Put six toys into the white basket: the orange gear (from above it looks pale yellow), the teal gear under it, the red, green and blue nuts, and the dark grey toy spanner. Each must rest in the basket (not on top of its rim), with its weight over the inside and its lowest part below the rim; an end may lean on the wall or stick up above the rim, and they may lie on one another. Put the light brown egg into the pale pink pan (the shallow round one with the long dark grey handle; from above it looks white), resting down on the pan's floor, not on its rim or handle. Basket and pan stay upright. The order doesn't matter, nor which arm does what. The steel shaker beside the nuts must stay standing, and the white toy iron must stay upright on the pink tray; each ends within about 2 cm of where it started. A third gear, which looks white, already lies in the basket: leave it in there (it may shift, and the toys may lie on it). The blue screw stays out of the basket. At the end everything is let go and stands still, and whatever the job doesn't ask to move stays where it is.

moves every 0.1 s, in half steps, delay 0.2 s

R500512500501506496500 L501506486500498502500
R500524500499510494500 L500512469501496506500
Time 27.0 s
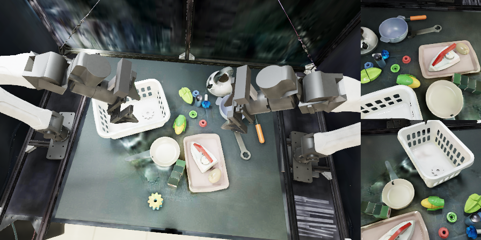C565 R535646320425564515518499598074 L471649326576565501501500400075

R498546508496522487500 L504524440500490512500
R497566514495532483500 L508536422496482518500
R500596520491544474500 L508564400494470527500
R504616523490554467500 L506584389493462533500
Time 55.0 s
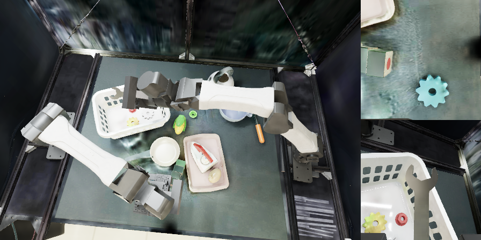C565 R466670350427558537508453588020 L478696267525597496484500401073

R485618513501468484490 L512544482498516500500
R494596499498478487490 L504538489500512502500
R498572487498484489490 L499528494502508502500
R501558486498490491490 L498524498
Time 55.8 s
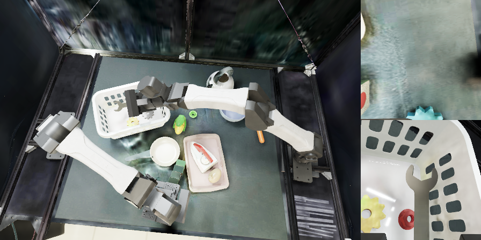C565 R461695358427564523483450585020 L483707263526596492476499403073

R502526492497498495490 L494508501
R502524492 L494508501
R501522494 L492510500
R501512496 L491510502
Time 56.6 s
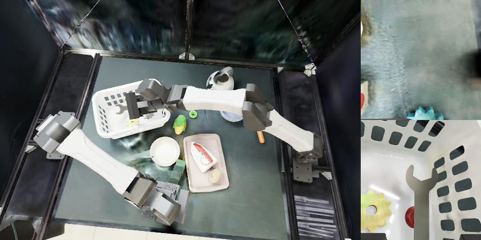C565 R462700357429567521481452586020 L483708263526596492475499403073

R498494502
R498494502
R498494502
R498492500
R498494500
R498494500
R498494502500500502519 L498500500502498500460
R498494502500500502519 L498500500502498500460
R498492500500500502518 L498500500500498502460
R498492500 L500500500500498502460
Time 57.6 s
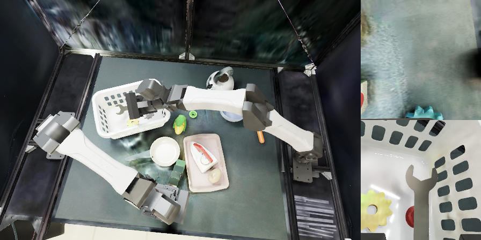C565 R462700357429567521481452586030 L483708263526596492474499403054

R496424501504500513500 L500498500500498502460
R493356505507500524500 L500498500500498502460
R496334499509500526500
R498320491509498528500
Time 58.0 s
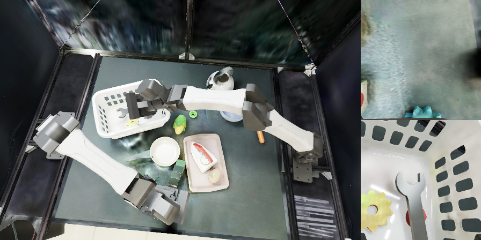C565 R462699357428566521481452586038 L483708263526596493474500403050

R520326473506498522500
R539350457502498513500
R571382433497498505500 L507498497
R591402414495498505500 L507498497
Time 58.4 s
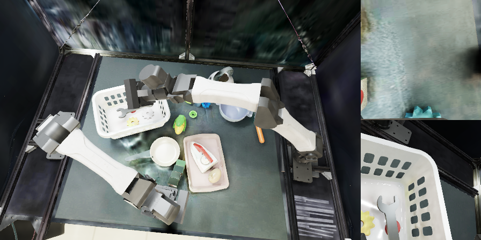C565 R462675356421556523487447584038 L482708264525597493475499403050

R613430404490498498500 L507498497
R624448402487500491500 L507498497
R629474406486502487505 L507498497
R631496406487502485506 L506498499
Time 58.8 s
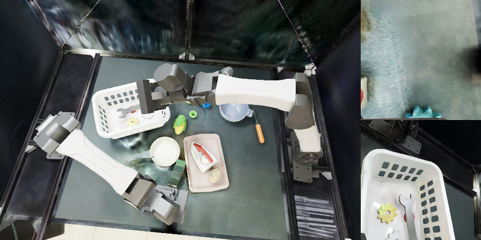C565 R475662342420558518483450585038 L482708263525597493475499403050

R633516406487502481507 L504500501
R633528406488504479500
R633532408487504481506 L504456499496500491490
R632534410489504482500 L507412495491500484490
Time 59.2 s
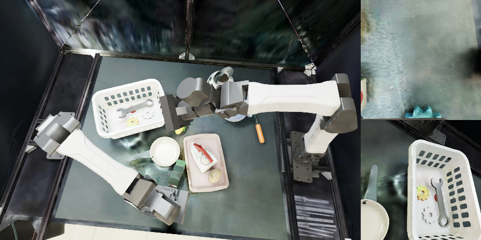C565 R495661325426567511476459588045 L482708263525597493475499403050

R632536414489504482500 L507384505488500479490
R631540416489502482500 L507360516488498477490
R631548416490502480500 L499344547492502480490
R631554418490502480500 L489348575496506487490
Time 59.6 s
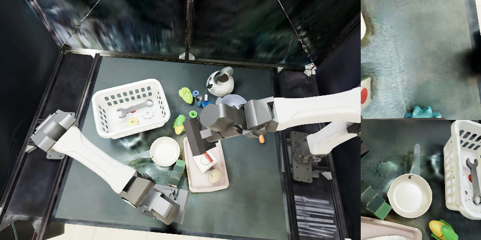C565 R516667309435575504469468589050 L483702263528596491475498403050

R622558422490504480500 L486372611497512483490
R616560430492504480500 L484390631497518475490
R601556443493506482500 L468408647497524473490
R591550453495506485500 L459424651497528473490
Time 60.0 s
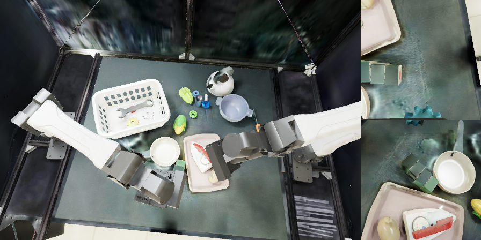C565 R533674295443582498462476589050 L481685271532594488475497403050

R569536469496506489500 L458438649497532475490
R557524481497506493500 L456448648499534475490
R537532497502508492500 L457456644497536473490
R525544507507508487500 L456462640498538471490
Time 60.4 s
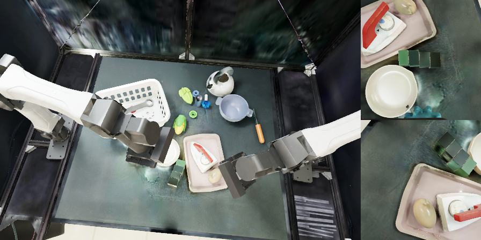C565 R547682283451587493458484590050 L477672299544588482468496405050

R518540514507508487500 L457476632496540471490
R516534513506506489500 L459490622496542471490
R514520511505504495500 L465538611491542476490
R514514511505504497500 L473578603488544479490
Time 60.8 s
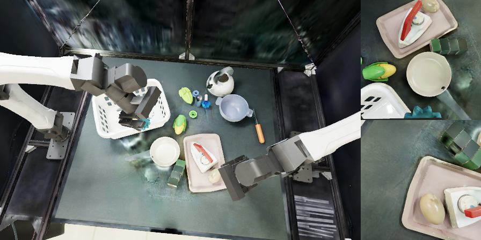C565 R549685282455589494459486590050 L472667326552582474460497409050

R514514511505504497500 L484610570486542477490
R514514513505504497500 L494630540487540475490
R514514511505502497500 L495620505490534480490
R511510508 L496600489491528482490
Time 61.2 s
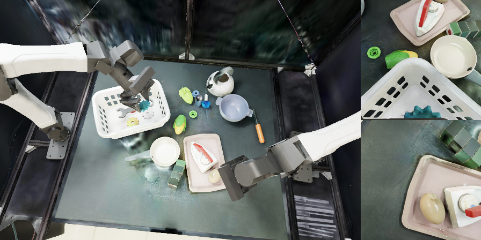C565 R549686282456590495460486591050 L471680345556574462449495414050

R503502505 L498572481495520487490
L496558481497514493490
L497540483501508496490
L501528486503506496490
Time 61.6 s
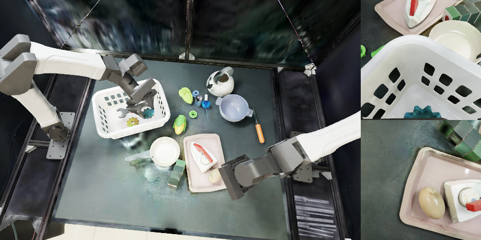C565 R551688284457590497460484591050 L473696345557567452438496421050

L495516487
L488512487
L486510489
L485510491
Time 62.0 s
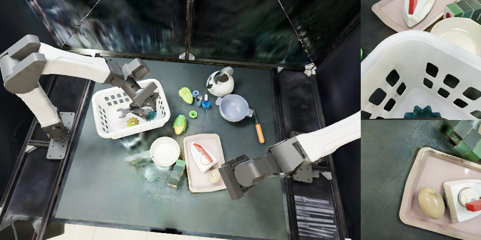C565 R551688284457590497461484591050 L475700345558566451437498423050

L484510491
L484510491
L487506491
L489504494
L489504496
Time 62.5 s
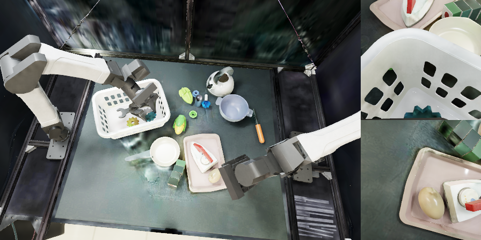C565 R551688284457590497461484591050 L474700344557565451436498423050

L491504496
L492504498
L494504501
L496504501
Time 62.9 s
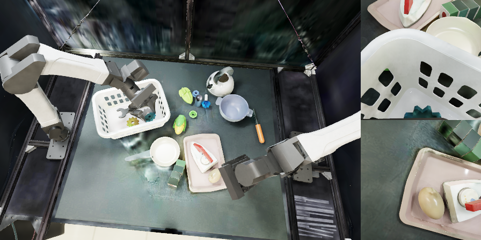C565 R551687284457590497461484591050 L474700343557565450435499424050

L496504501
L498504502
L497504504
L497502504
L497502504
L499502504
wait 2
L500500502500500502519
L500500502500500502519
L504498503500500500518
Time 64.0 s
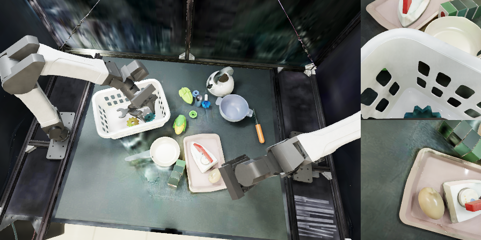C565 R550687284457590497461484591050 L473700343557565450435498424050

L517490506502500492500
L514462511501500484500
L505438517502498480500
L499414516507498477500
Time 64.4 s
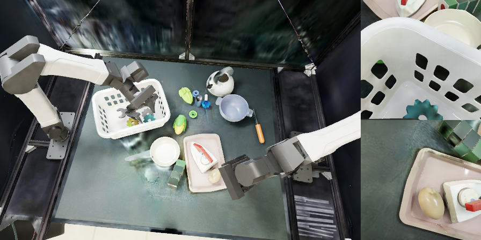C565 R550687284457590497461484591050 L471702343555568452436497423068

L497398514509500475500
L509364508510494480500
L523336509511488486500
L555344540508466502494
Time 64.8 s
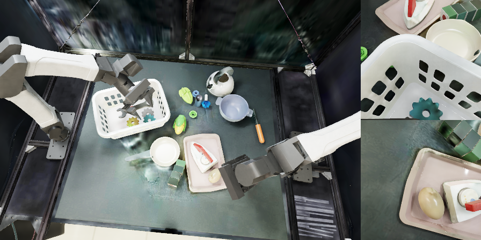C565 R550687284457590497461484591050 L470693345559567455438502422068

L573368562500450518494
L583418576494436527487
L588458581492428529489
L594488578493426525488
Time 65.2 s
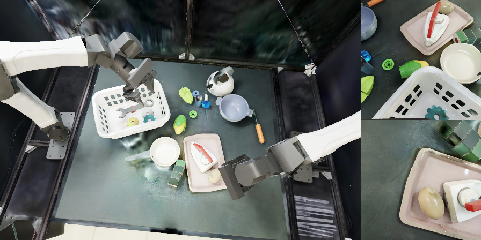C565 R550687284457590497461484591050 L475672349562570464447503416061

L601498575494424521493
L602522572494426519500
L596542568492428519500
L578550559491434516500
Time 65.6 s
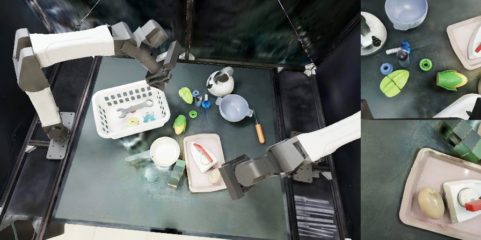C565 R550687284457590497461484591050 L493671364559579486482495402041

L567546552491442513500
L548536536494454511500
L536532524495464507500
L522514511496478501500
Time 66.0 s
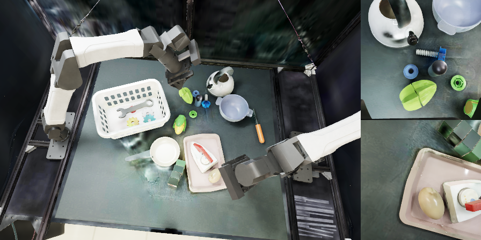C565 R550687284457590497461484591050 L504683373551586500514492401042

L518498504496488497500
L516486501499494496500
L516482501499496494500
L514486501499498496500
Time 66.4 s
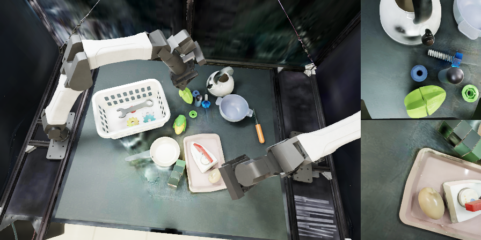C565 R550687284457590497461484591050 L506687375547588504525491404042

L515488499
L513490498
L507496497
hold
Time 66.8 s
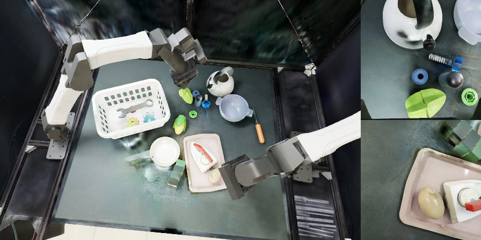C565 R550687284457590497461484591050 L508686376548587505526491404042

hold
hold
hold
hold
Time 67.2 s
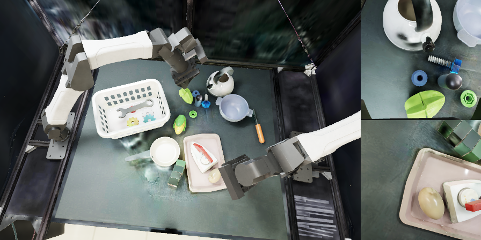C565 R550687284457590497461484591050 L508686375549587505526491404042

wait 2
L511508504499500496500
L522518511498500491500
L539538518496500487500
L547554522495498485500
L548564516493500486500
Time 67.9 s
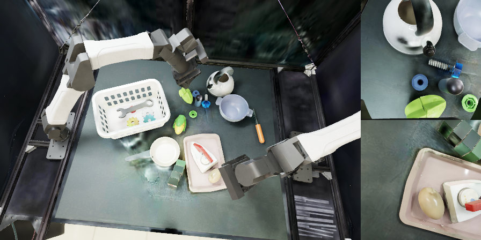C565 R550687284457590497461484591050 L511687376551586505526491404042

L539562508492500490500
L524546505493500493500
L522532500495500493500
L519524498497502493500
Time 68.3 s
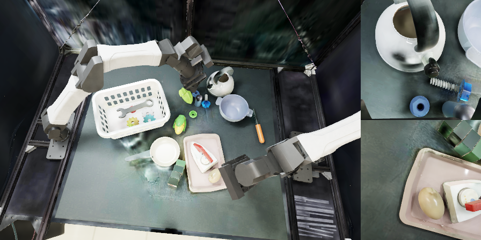C565 R550687284457590497461484591050 L519697378557582504524487404042

L515528495
L509528496
L507526495
L511518496
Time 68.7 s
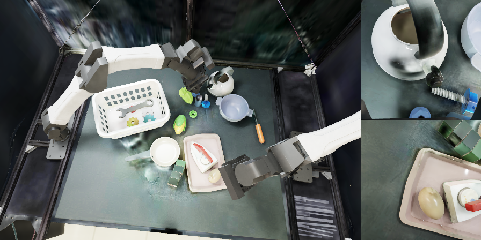C565 R550687284457590497461484591050 L522701378559580503524486404042

L515512497
L513510498
L508512500
L506514499500500498500
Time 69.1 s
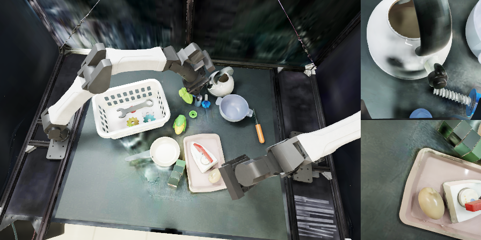C565 R550687284457590497461484591050 L523704378559581503524486404042

L504514499
L500514498
L498514498
L498514498
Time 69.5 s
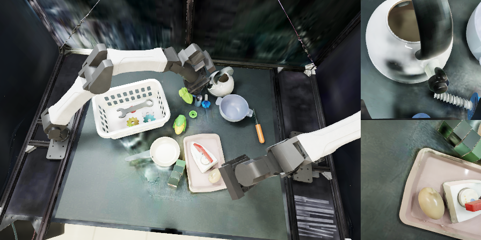C565 R550687284457590497461484591050 L524705379560580503524486404042

L498512498
L498512498
L496510497
L496510497
L495510497
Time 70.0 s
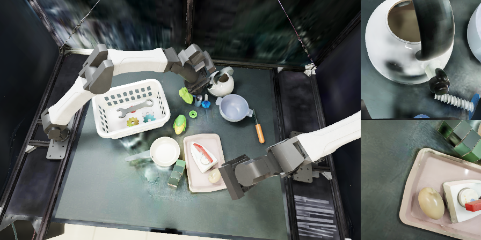C565 R550687284457590497461484591050 L524705379560580504524486404042

L495512497
L495510497
L495508497
L496504497
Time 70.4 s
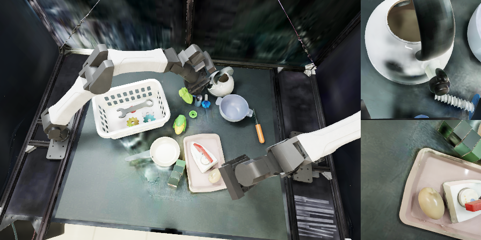C565 R550687284457590497461484591050 L524706379560580503524486404042

hold
hold
hold
L500498500500500500460
L500498498500500500460
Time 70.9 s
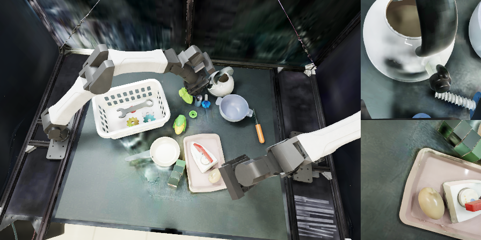C565 R550687284457590497461484591050 L523707378559580503524486404042

L500496500500500500472
L500496500500500500472
L500496502500500500472
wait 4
L502496502
L502496502
L502496502
L502496502
L502496502
L502496502
L502496502
L502496502
L504438521505498487490
L505382538509496475490
L508372542512498472490
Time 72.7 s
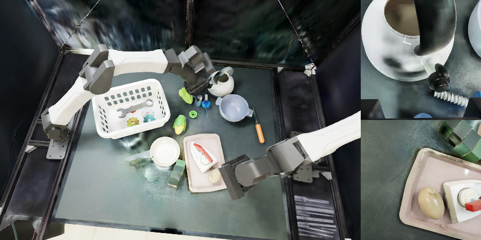C565 R550687284457590497461484591050 L523707378559581503524486404028

L509366549514498470490
L507408548510500482490
L503460546505502495490
L468398526504504499490
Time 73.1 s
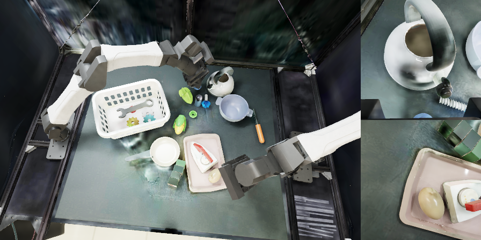C565 R550687284457590497461484591050 L524696384566575506525486404028

L435334507507506497490
L403342466503510505490
L402338439506514499490
L389360421508514500490
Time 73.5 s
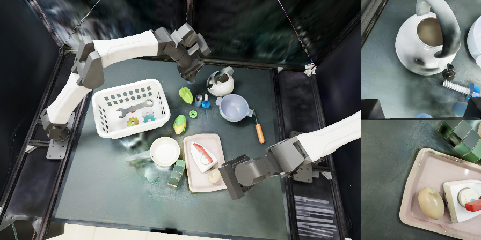C565 R550687284457590497461484591050 L515688385558581503527484405028

L378404408505514507490
L371450403504514511490
L366474404504514513490
L373508413506512511490
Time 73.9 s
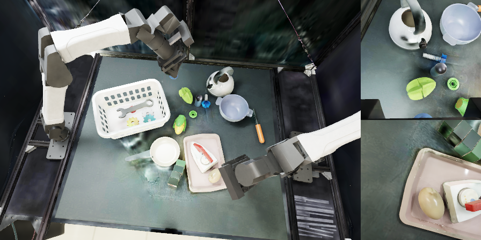C565 R550687284457590497461484591050 L496667373556583500522485404028

L383530421507512507490
L398570430507510507490
L407600434506510509490
L423610446506508511490
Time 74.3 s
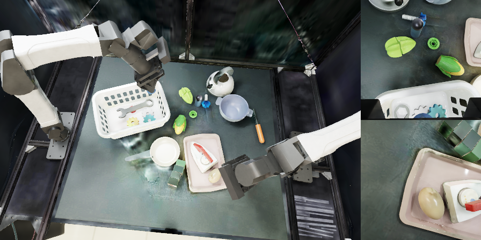C565 R550687284457590497461484591050 L478669359550586496518485403028

L434608454506506509490
L453604470506504511490
L462606478503502515490
L482578490502500511490
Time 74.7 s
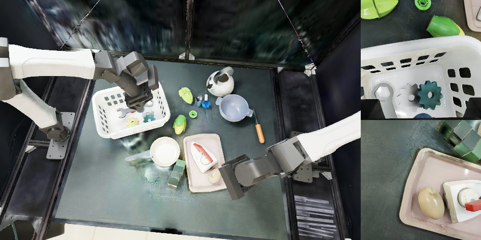C565 R550687284457590497461484591050 L466687348545589493513485402028

L489562496502498511490
L490532498503498505490
L494516501
L490510500
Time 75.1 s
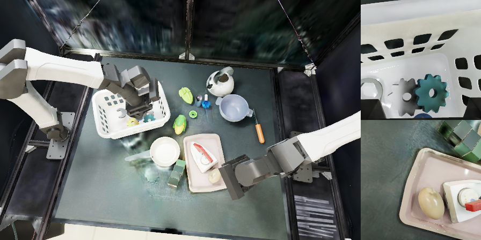C565 R550687284457590497461484591050 L463701346540591491512485402028

L488510500
L488510500
L488510500
L490506498
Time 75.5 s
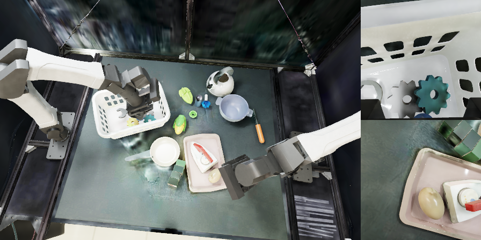C565 R550687284457590497461484591050 L463701346540591492512486402028

L498500500
hold
L502494502
L500496502
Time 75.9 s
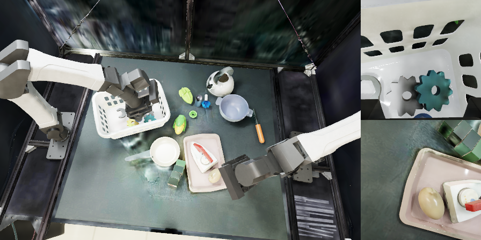C565 R550687284457590497461484591050 L462703346538592493513487402028

L502496500
L502494500
L502494500
L502496500
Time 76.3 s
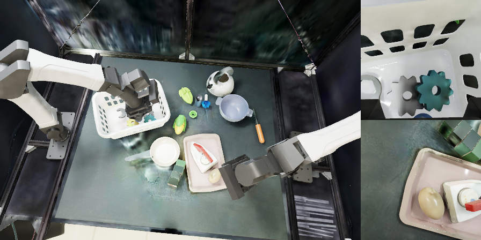C565 R550687284457590497461484591050 L462703346538592493513487402028

hold
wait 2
L500500500500500500517
L500500500500500500517
L500498500500500500516
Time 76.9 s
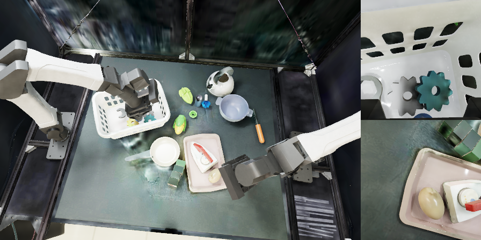C565 R550687284457590497461484591050 L462703346539592493513487402028

hold
L497472504501498494500
L494446509502498488500
L503412515506496481500
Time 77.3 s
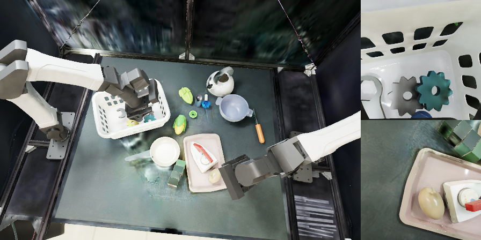C565 R550687284457590497461484591050 L462702346539592494513487402044

L514392519509494475500
L548394514507488485500
L579396512505480493500
L607404513505470503500
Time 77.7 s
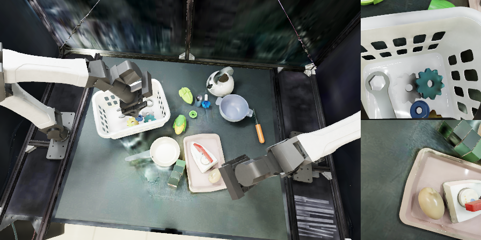C565 R550687284457590497461484591050 L461690346546589496514489402044

L618422512504462513500
L623442517506458511507
L624452521510456502507
L620480522513456498500
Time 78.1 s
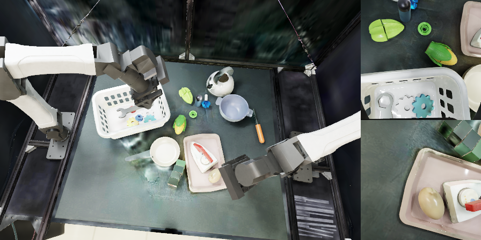C565 R550687284457590497461484591050 L474674347545589502523491403044

L620506520512456500500
L603544517510458502500
L587570513510460500500
L549580510507468504500
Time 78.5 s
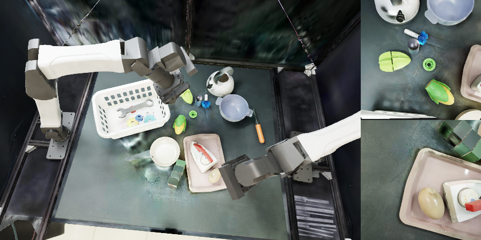C565 R550687284457590497461484591050 L497668349543588517543496410051

L525578505505474507500
L509554504503482507500
L503542505503490507500
L500536502500494508500
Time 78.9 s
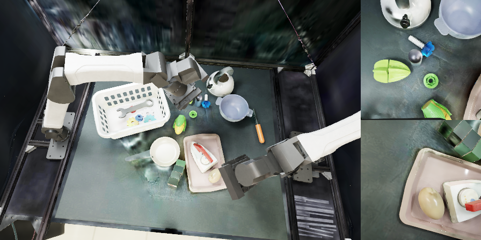C565 R550687284457590497461484591050 L505678350540588526556500417051

L498536502500498508500
L498536500500498508500
L498538500500500510500
L498532500498500508500
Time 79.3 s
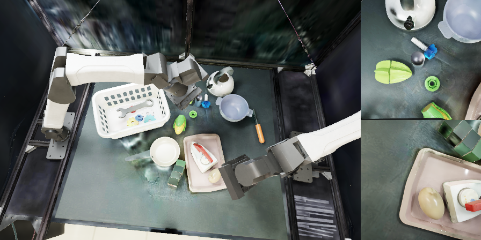C565 R550687284457590497461484591050 L505678350539587528559500419051

L498522498
L498504498
hold
L502496498
